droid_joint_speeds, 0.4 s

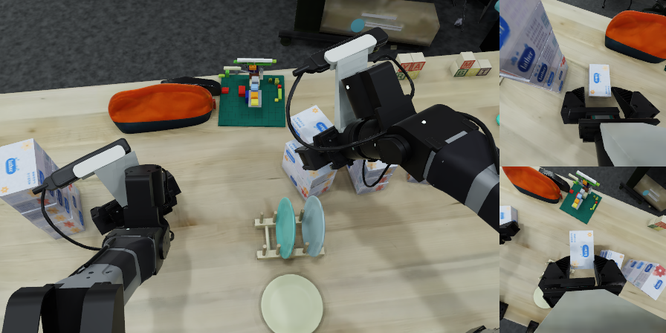R joints 22 91 75 -40 -1 -2, 393 -85 160, 52 23 -82, 42 -91 1, 58. L joints -5 90 35 11 -23 -21, 391 291 38, 68 34 -65, 44 -90 -1, 80. Camera 19 90 768, 49 -5 -87, -11 -99 0

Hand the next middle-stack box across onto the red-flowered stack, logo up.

[0.01, 0.03, -0.13, 0.14, 0.02, 0.03, 0.55, 0.02, 0.13, 0.00, 0.14, 0.01, 0.01, 0.13]
